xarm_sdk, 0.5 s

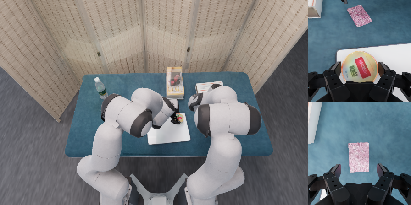R 469 -314 71, 0 0 -100, -89 -46 0, 72. L 462 -133 51, 2 -57 -82, -100 -3 0, 70. Camera -151 2 1240, 52 3 -85, 3 -100 -1
right.set_servo_cartesian([469.3, -313.8, 70.7, 179.9, 0.3, -62.5])
right.set_gripper_position(717)
left.set_servo_cartesian([461.9, -132.8, 50.7, 179.9, -34.8, -88.2])
left.set_gripper_position(701)

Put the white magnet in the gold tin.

right.set_servo_cartesian([469.1, -313.8, 70.9, 179.9, 0.2, -62.5])
left.set_servo_cartesian([462.6, -132.7, 37.9, 180.0, -34.9, -88.2])
left.set_gripper_position(550)
